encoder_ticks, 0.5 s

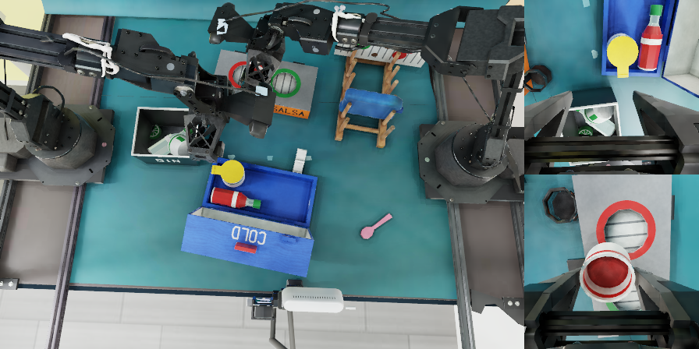R joints -19 26 -10 1 60 -3, 158 30 108, 6 23 -97, 96 -26 0, 54. L joints -3 0 13 -2 70 4, -22 91 182, -3 -14 -99, -99 12 2, 64. Camera -277 6 836, 27 0 -96, 4 -100 1
1836,2349,1932,2058,2729,2013,54,2017,2043,2191,2029,2845,2099,64

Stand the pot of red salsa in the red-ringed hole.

1815,2460,1745,2049,2810,2046,38,2009,2065,2183,2039,2848,2049,64
